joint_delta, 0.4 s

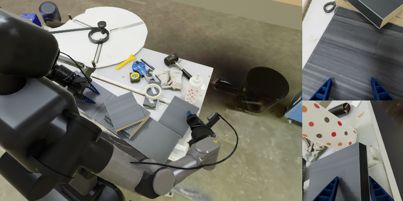R joints -18 -47 -5 -50 69 -59 49, 471 -385 30, 69 54 -49, 8 -73 -68, 41. L joints 3 38 -14 -128 -117 -66 -47, 271 85 52, 25 -68 -69, -94 -34 0, 53. Camera -38 -477 926, 44 30 -85, 56 -83 0

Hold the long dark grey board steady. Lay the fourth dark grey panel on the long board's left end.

R471484480566473458501459 L496510511484505479477499
